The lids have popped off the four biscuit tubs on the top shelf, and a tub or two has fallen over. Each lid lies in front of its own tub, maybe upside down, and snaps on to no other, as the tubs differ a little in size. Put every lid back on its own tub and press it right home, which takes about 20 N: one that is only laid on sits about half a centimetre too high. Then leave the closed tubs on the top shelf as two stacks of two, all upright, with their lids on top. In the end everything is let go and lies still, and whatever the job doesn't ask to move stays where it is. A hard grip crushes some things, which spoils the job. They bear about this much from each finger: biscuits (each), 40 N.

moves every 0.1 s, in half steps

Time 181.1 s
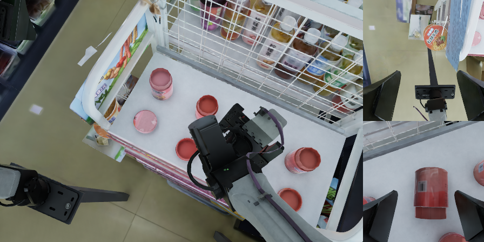C574 R546663291564547561568501427087 L426600323519587546593499462087

R512498493503506490500
R511498494503504490500
R508498494502502493500
R505500496
hold
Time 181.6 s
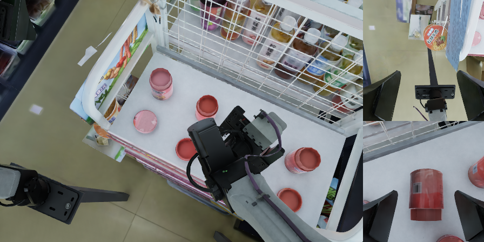C574 R547663290567543560567498426087 L426600323519587546593499462087

hold
hold
hold
hold
hold
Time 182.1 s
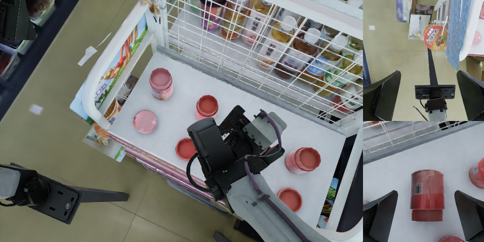C574 R547662290567543560567499426087 L426600323519587546593499462087

hold
R497516502502500503500
R495530507507502505500
R497548505505502503500
R495554504
R497548502504500502500
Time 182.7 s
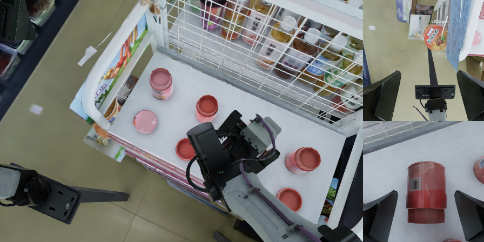C574 R547670290568543560567498426087 L426600323519587546593499462087

R498538504
R498526504504502502500
R498518504
R498508504
R499500506
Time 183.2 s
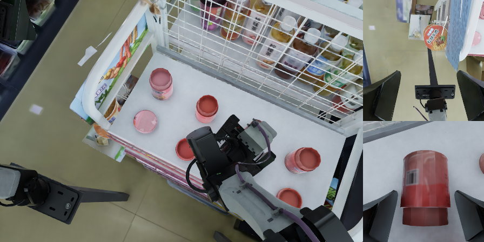C574 R547676289567543560567498426087 L426600323519587546593499462087

R501498504
hold
hold
R501500502500502500494
R503500500500502500494
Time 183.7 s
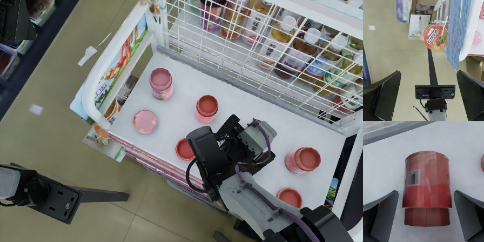C574 R547676290567543560567499426083 L426600323519587546593499462087

hold
hold
hold
hold
hold
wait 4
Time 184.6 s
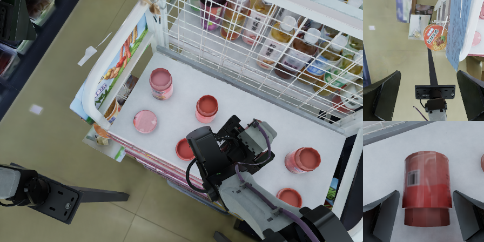C574 R547676290568543560567500425082 L426600323519587546593499462087

R498498501500500500460
R498498501500500500460
R498498501500500500460
R498498501500500500460
R498498501500500500460
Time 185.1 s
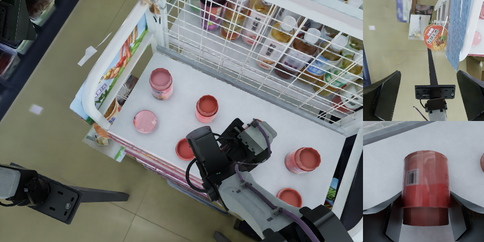C574 R547676290568543560566499425061 L426600323519587546593499462087

R498498501501500502460
R500462503
R498426504
R492414493493500513490
R485412484487500526490
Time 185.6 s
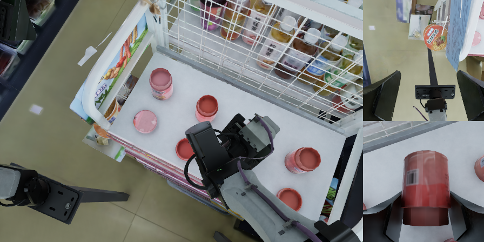C574 R546668290567545559566499425061 L426600323519587546593499462087

R472440474475500545490
R466472460459500561490
R461508454445504569490
R455528449439504571490
R448522450440506575490
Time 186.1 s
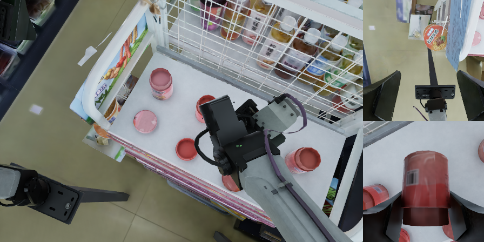C574 R542661289549575544562506422061 L426600323519587546593499462087

R441518447438506577490
R438510450439506578490
R433498451441508580490
R429492452442508581490
R426488454443508583490
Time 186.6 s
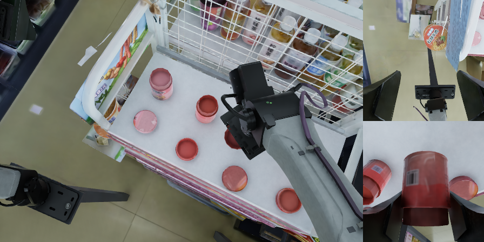C574 R536661288519597518554505416061 L426600323519587546593499462087

R425486457446508583490
R428484460448508582490
R436486467454506574490
R442488472461504567490
R451492477471502554490
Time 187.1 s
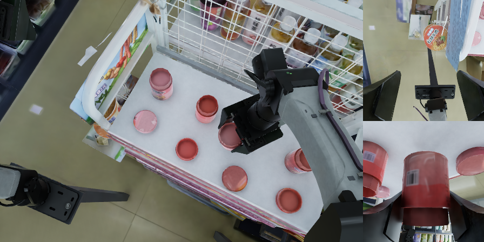C574 R529663286480598491544501410061 L426600323519587546593499462087

R458496482478500543490
R466508483485498532490
R472520481490498526490
R477516480492498522490
R480514480492500519490
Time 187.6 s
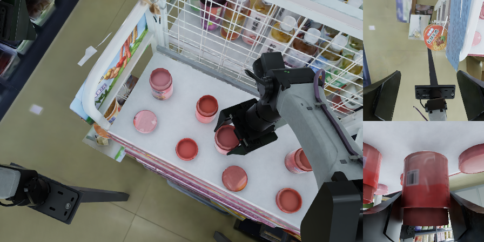C574 R527666285473595485543498410061 L426600323519587546593499462087

R480508485495500519490
R480504485495500519490
R480502485495500519490
R480500488495498519490
R479500486495498519490
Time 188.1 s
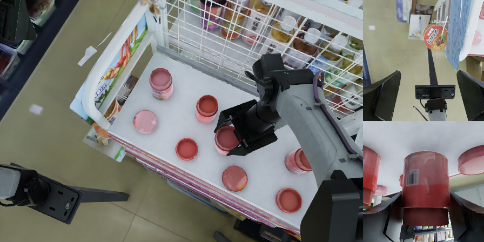C574 R527667285472595485543498410061 L426600323519587546593499462087

R480500488495498519490
R480500488495500517490
R484498492497500512490
R488496497499500508490
R492496499
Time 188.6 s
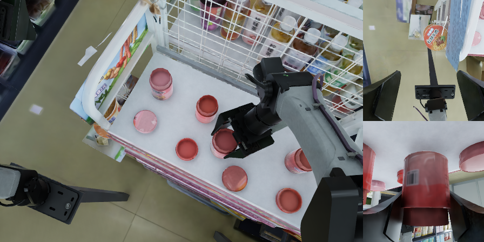C574 R525667283466592483544499410061 L426600323519587546593499462087

R496498501
hold
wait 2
R498508501
R497514502503498500490
R496522501
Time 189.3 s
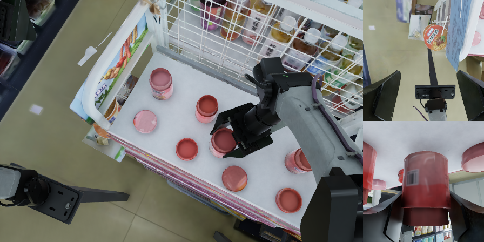C574 R525668283465592483544500410061 L426600323519587546593499462087

R494524499
R494524499
R496522498500498500490
R496520498 L514494489507504499500
R496518498497498500490 L527486479515508496500
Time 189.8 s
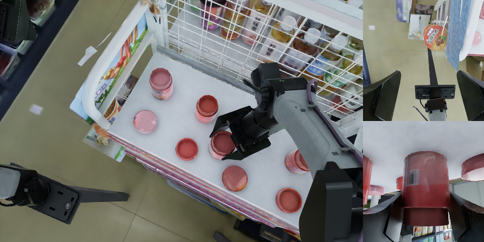C574 R525672283465592483544500410061 L427601323520587545592499462087

R496516495 L553500471516516495500
R496518495 L575506466518522494500
R496510498 L597522465515528493500
R496500501500498500490 L608532469512530493500
R496500501502498499526 L612540471511532494500
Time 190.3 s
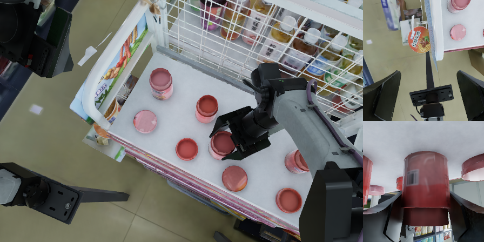C574 R525672283465592483544500410062 L445608313531586541581499442087

R496502501502498499526 L612538471512532493500
R498456497502498499524 L617554474511532494500
R498412494 L621568479506532495500
R502384493506496498500 L618572478506532495500
R505362496512494496500 L617572477508534494500
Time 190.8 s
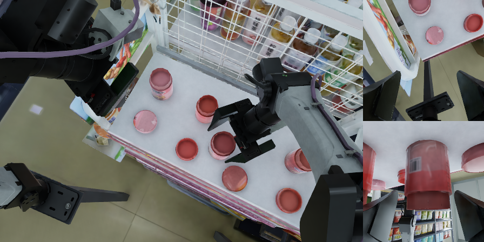C574 R525665284464592483544501410086 L467623304540587530562499422087

R523382487530480489500 L614578474509534493500
R538414480544468481500 L612578471508536491500
R556436461553458474500 L610580472508538491500
R568448457558452467500 L609582470508540491500
R574446462567448465500 L608584466510542490500
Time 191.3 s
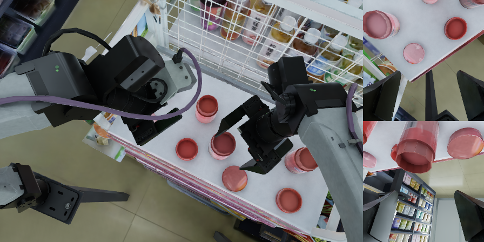C574 R530651276471596500562518424086 L485642295545587521541500409087

R578442469573448463500 L610586462508544491500
R579440471574448462500 L606586460507544489500
R576438473574448462500 L602588461504544489500
R573438476574446462500 L580584465503536490500
R573440476574446462500 L563576470502530493500
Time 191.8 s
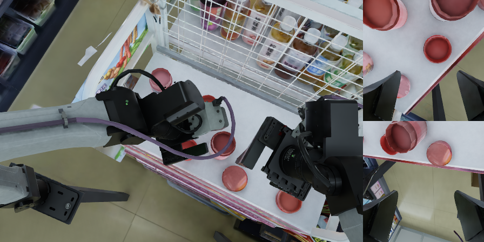C574 R541641264479593530585532459086 L501662288548587510519501402087

R567442478570450463500 L545560477501522494500
R561444477568454464500 L533548484501516494500
R553450484558468470500 L521536488499512496500
R544456488550478476500 L514530489499510496500
R528474506532486485500 L510526487499510498500
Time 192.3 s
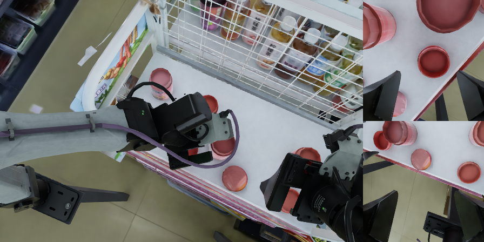C574 R551635256484583553595527486086 L504669286549587508514502401087

R516494518515490490500 L507524487497508500500
R509496524511494494500 L506518488497508500500
R509492524512498496500 L504514489497508500500
R507484522516500495500 L503512488497508500500
R507482522516500495500 L504512489497508500500
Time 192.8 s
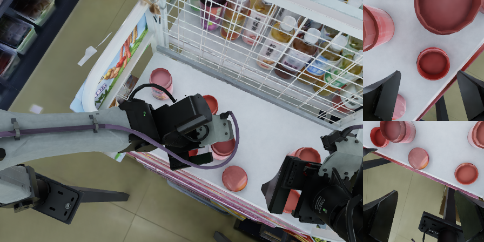C574 R551636256483584552596526490086 L505671286549587508513501401087

R507482522516500495500 L503512488498508501500
R509482521516500495500 L504512489498508501500
R506482518515500496500 L503510490
R506486513512502496500 L501506492
R505490506508502497500 L500502497
